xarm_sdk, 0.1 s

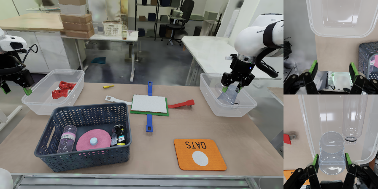R 496 -463 150, 0 0 -100, 1 -100 0, 64. L 359 483 199, -1 0 -100, -2 -100 0, 73. Camera -82 23 555, 79 -4 -61, -1 -100 5
right.set_servo_cartesian([496.1, -462.7, 149.6, 179.8, 0.2, 0.4])
right.set_gripper_position(653)
left.set_servo_cartesian([358.9, 483.4, 199.2, 180.0, 0.3, -1.0])
left.set_gripper_position(741)

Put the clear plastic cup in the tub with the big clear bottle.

right.set_servo_cartesian([497.1, -463.0, 142.2, 179.9, 0.2, 0.4])
left.set_servo_cartesian([358.9, 483.4, 199.3, 180.0, 0.3, -1.0])
left.set_gripper_position(743)
